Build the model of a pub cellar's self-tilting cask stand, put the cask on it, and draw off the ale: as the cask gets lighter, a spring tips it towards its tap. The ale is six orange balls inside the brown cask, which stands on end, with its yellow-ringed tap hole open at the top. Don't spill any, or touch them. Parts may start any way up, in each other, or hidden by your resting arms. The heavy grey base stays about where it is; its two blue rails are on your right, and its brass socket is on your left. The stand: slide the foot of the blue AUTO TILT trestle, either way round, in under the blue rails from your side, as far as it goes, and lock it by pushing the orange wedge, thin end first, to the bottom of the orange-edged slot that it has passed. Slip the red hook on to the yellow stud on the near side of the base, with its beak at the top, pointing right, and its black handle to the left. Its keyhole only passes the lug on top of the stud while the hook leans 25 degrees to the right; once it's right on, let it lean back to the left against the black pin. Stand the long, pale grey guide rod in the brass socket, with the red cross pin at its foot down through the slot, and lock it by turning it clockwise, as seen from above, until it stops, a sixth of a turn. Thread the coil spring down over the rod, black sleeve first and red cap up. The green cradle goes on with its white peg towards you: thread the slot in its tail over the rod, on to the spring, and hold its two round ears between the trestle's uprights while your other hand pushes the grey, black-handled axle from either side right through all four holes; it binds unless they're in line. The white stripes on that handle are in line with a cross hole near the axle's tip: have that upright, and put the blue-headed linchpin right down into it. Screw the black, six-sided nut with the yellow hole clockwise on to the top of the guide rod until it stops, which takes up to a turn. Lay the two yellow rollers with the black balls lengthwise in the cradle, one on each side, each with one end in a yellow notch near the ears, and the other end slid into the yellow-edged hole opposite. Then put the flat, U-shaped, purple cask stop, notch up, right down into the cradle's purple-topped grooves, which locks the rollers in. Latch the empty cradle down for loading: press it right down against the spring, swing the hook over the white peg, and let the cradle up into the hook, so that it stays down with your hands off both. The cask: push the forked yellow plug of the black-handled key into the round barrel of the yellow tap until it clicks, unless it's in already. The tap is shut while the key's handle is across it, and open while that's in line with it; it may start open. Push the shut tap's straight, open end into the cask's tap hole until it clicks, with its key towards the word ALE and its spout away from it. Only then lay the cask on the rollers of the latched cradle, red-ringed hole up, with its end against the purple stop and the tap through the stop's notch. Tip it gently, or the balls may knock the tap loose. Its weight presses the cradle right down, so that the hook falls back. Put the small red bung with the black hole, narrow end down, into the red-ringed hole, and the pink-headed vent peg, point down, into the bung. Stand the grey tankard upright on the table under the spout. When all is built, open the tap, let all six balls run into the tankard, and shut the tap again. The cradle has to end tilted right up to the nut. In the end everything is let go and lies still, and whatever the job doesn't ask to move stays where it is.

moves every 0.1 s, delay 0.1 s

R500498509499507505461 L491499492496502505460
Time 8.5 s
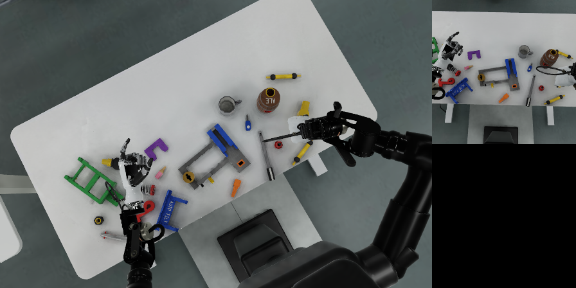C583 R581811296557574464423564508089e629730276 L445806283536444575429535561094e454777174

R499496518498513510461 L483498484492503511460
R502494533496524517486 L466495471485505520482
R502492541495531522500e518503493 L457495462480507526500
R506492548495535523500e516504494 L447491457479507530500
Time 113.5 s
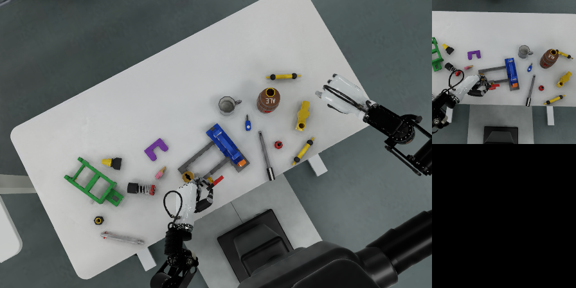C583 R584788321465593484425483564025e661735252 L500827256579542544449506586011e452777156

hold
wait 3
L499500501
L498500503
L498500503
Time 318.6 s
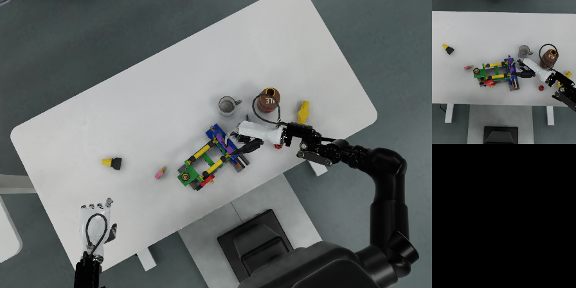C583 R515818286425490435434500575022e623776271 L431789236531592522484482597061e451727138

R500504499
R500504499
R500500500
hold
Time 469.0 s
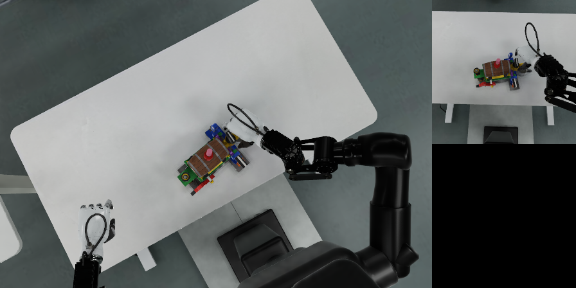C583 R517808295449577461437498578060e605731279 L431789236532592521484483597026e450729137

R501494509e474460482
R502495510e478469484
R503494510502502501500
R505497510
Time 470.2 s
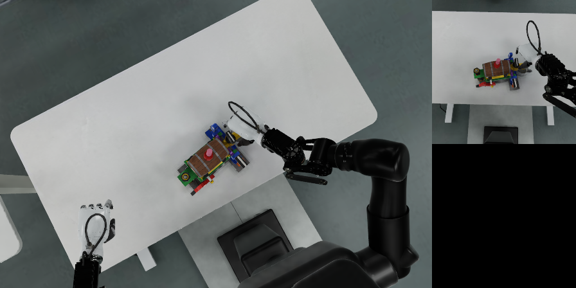C583 R517806296448577463438497579060e597719273 L431789236532592521484483597027e450729137

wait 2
L511501508498501498500
L522502516497503496500
L541503530495506493500
L552505537492506491500
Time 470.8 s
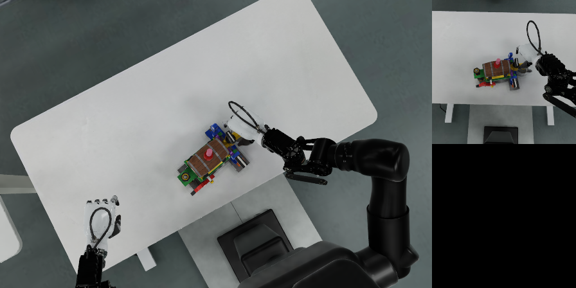C583 R517806296448577463438497579060e597719273 L437790240537591517485487598027e449729142

L558504542491507490500
L558504543491507490500
L559505543491507491500
L559505542491507491500
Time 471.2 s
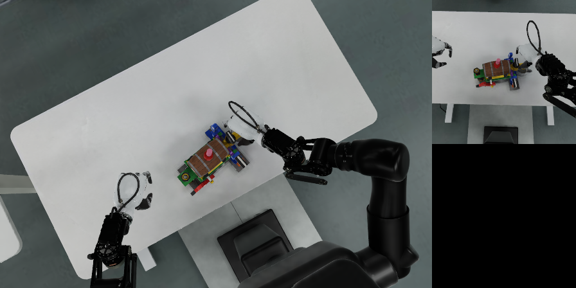C583 R517806296448577463438497579060e597719273 L460792256551586502492502600027e447728163

L560505543491507490500
L559505543491507490500
L555506539491507491500
L552505536492506491500
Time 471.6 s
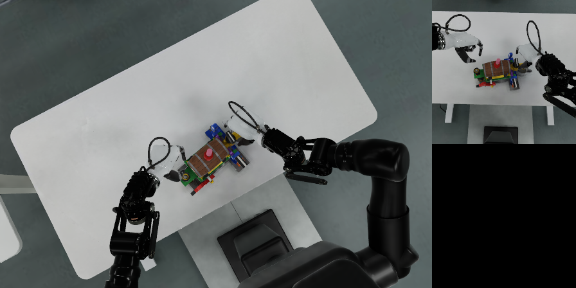C583 R517806296448577463438497579060e597719273 L483794274563576486502516599027e453730188

L539504526495504493500
L528503517497503496500
L513502508
L506500503
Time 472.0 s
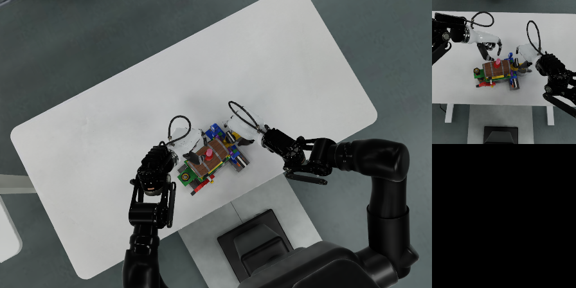C583 R517806296448577463438497579060e597719273 L497796283568570477509523597027e462734203

hold
hold
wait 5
L502507499
L503514497
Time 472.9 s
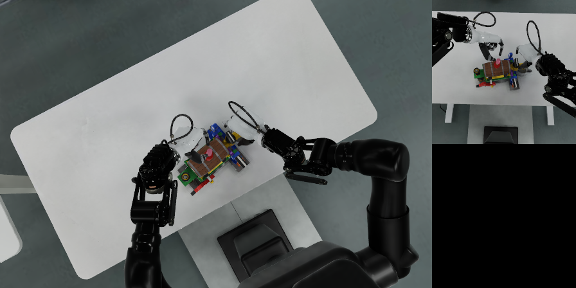C583 R517806296448577463438497579060e597719273 L498796284568569477509523597027e463734203

L504517495
L503516495
L500509497500500500470
L498504498499500500470
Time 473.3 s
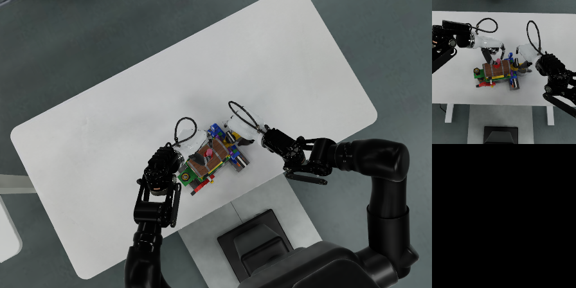C583 R517806296448577463438497579060e597719273 L500801282568569477510523597020e462736203

L497501500500499500490
L498501500500499501490
L499501499500500501490
hold
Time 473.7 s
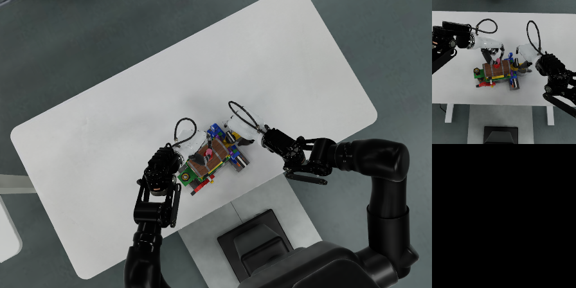C583 R517806296448577463438497579060e597719273 L500802282568569477510523597014e462737203

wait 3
L499500499501500499490
L499500499503500498490
L499500498504500498490
L499499498504500498490
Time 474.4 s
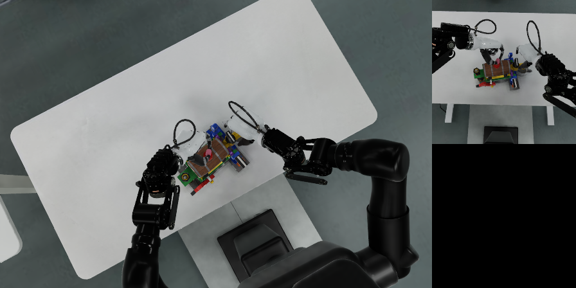C583 R517806296448577463438497579060e597719273 L499802282569569479510520597014e461737202

L499499498504500498490
L500499498504500498490
L500499498504500498490
L500499498504500498490
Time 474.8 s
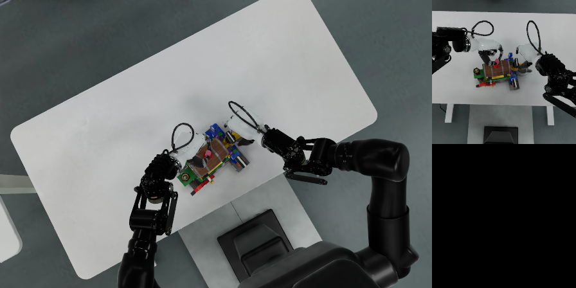C583 R517806296448577463438497579060e597719273 L499802281571569483511514598014e458738199

L500499498504500497490
L500499498504500497490
L500499498504500498490
L501499498504500498490
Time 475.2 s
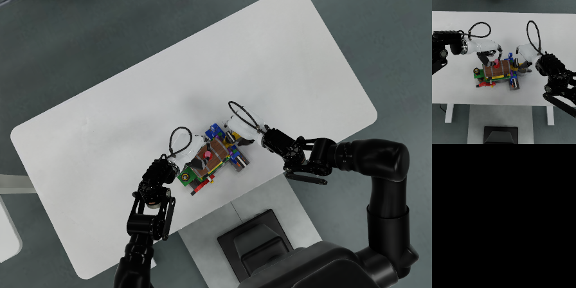C583 R517806296448577463438497579060e597719273 L499801281573568487511508599014e456738196

hold
hold
hold
hold
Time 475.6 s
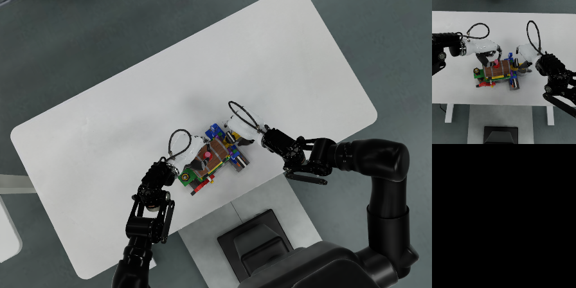C583 R517806296448577463438497579060e597719273 L499801280573567488511505599014e455739195

L501501500
L500502500
L500503500
L500503500
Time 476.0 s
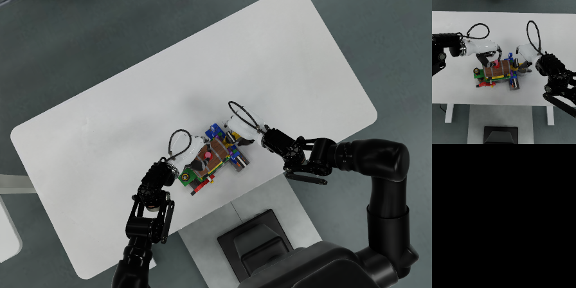C583 R517806296448577463438497579060e597719273 L499802280574567488511505599014e455739194

L500503500
L500504500
L500505500
L500500500
